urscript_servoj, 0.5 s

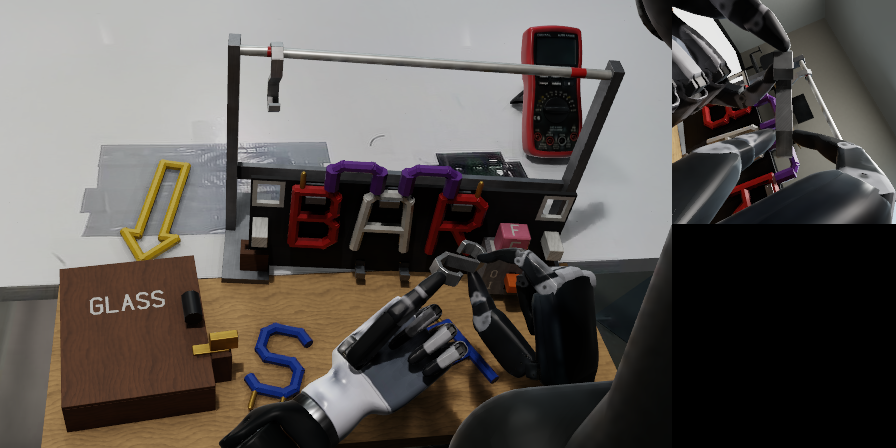R joints -4 -8 28 -13 -62 -2 -47, 355 -47 191, 73 68 11, 17 -33 93, 12, tips -6 93 167, -6 132 175, -16 96 119, -34 97 119, -51 98 109. L joints -14 15 -31 -16 -84 18 -3, 327 -7 215, 4 -45 89, 66 -66 -36, 3, tips -13 102 167, -14 136 174, 1 103 122, 22 107 121, 38 110 118. Camera -115 202 719, 70 -17 -70, -14 -98 10
servoj([-0.0667, -0.1320, 0.4904, -0.2316, -1.0835, -0.0337, -0.8144]) # right
rq_move(224) # right
set_thumb([-0.006, 0.093, 0.167]) # right
set_index([-0.006, 0.132, 0.175]) # right
set_middle([-0.016, 0.096, 0.119]) # right
set_ring([-0.034, 0.097, 0.119]) # right
set_little([-0.051, 0.098, 0.109]) # right
servoj([-0.2376, 0.2619, -0.5420, -0.2872, -1.4724, 0.3189, -0.0540]) # left
rq_move(246) # left
set_thumb([-0.013, 0.102, 0.167]) # left
set_index([-0.014, 0.136, 0.174]) # left
set_middle([0.001, 0.103, 0.122]) # left
set_ring([0.022, 0.107, 0.121]) # left
set_little([0.038, 0.110, 0.118]) # left

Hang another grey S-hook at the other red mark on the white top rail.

rq_move(255) # right
servoj([-0.2414, 0.2671, -0.5430, -0.2850, -1.4773, 0.3227, -0.0567]) # left
rq_move(199) # left
set_thumb([-0.013, 0.099, 0.168]) # left
set_index([-0.014, 0.140, 0.175]) # left
